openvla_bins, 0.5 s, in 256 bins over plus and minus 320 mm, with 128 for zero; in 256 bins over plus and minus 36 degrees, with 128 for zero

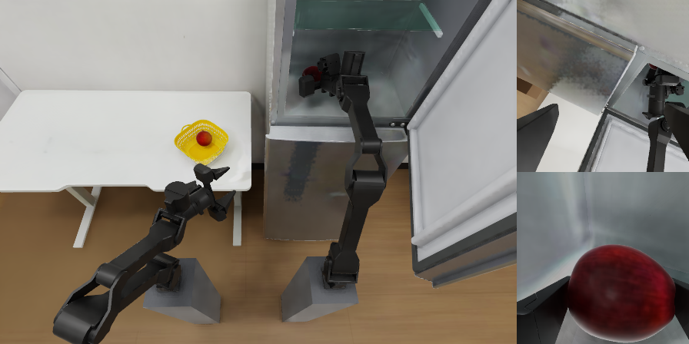R 188 -328 901, -40 -50 77, 91 -34 25, 69. L -89 29 810, 70 -48 53, -17 -83 -54, 85. Camera 964, 3 -54 -84

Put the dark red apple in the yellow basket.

125 134 117 133 127 124 182 128 128 128 128 128 128 255
